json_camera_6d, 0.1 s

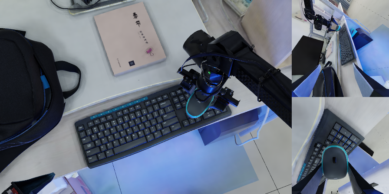R 153 5 750, -2 40 92, 82 53 -21, 58. L -204 209 614, 67 -55 50, 16 76 63, 85. Camera 795, 0 -33 -94
{"right": {"position": [0.153, 0.005, 0.750], "rotation": [0.569, -0.750, 0.337, 0.822, 0.529, -0.210], "gripper": 0.058}, "left": {"position": [-0.204, 0.209, 0.614], "rotation": [0.725, 0.340, -0.599, 0.161, 0.762, 0.627], "gripper": 0.085}}

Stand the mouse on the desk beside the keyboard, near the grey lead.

{"right": {"position": [0.176, -0.006, 0.754], "rotation": [0.417, -0.837, 0.355, 0.909, 0.387, -0.154], "gripper": 0.017}, "left": {"position": [-0.204, 0.209, 0.614], "rotation": [0.726, 0.338, -0.598, 0.161, 0.762, 0.627], "gripper": 0.085}}
